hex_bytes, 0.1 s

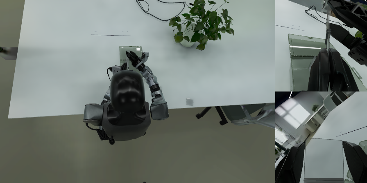R 69 778 456, -67 -8 74, 47 72 50, 50. L 51 808 392, 35 4 94, 88 -36 -31, 1. Camera 926, 15 95 26, 99 -16 0

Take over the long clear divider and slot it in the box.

8147FC8037FB8117FFE5B7FB7E87FF81F7F97FCFFF
